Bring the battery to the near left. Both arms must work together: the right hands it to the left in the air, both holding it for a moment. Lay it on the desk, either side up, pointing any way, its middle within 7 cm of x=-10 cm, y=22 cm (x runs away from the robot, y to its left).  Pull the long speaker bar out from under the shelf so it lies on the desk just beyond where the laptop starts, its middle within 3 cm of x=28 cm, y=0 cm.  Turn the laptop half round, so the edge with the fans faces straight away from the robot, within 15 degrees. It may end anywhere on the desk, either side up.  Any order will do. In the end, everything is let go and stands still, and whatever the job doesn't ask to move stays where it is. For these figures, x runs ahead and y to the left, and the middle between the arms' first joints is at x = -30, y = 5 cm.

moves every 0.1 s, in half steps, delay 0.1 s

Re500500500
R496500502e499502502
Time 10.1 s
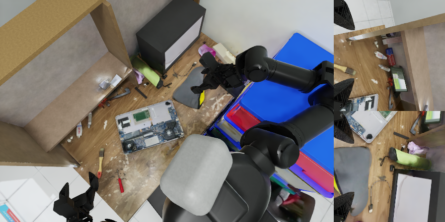C574 R532727355456583533556497583093e633657306 L401724243463556574590501544093e487717161

R491500504501498503500e498502503
R486500503500496504500e497504505
R482502505500496504500e493506507
R480502509501496503500e491506511
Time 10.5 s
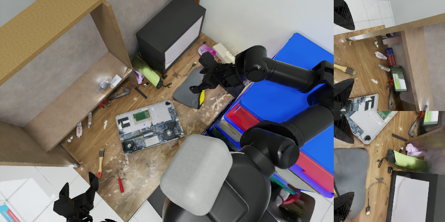C574 R529727355453582532554498584093e632658307 L401724243463556574590501544093e487717161

R475500510501494506500e490506512
R472498511501492506500e490506512
R471500512501492506500e486506515
R468500513501490506500e485506516
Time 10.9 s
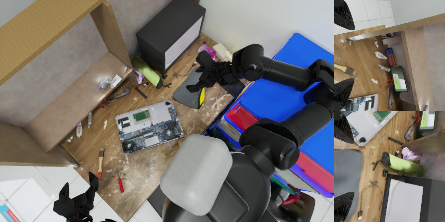C574 R524728357449581530550500586093e630659309 L401724243463556574590501544093e487717161

R467500515501488506500e485504516
R468496517504488505500e484502518
R469496519504488505500e484500518
R470498517504486505500e484500518
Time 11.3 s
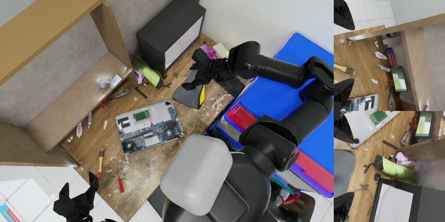C574 R518727360443578526542500591093e627660312 L401724243463556574590501544093e487717161

R473498521505486503500e483498520
R477498521504486500500e482494522
R481496526506484499500e483492520
R485496528508484498500e484490518
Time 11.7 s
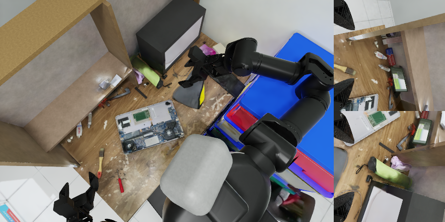C574 R512727363439577522532498595093e624659316 L401724243463556574590501544093e487717161

R491496530508486498500e485486516
R500496531508486495500e488484516
R509498534507486493500e489482514
R514496537508484491500e490482512
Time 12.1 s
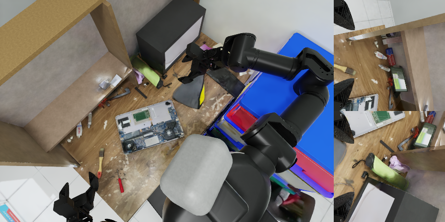C574 R511727369439577519521493598093e621656319 L401724243463556574590501544093e487717161

R524496541509486489500e492480509
R533496542507488488500e496480507
R542498543506488487500e498480503
R548496544506490487500e502480501
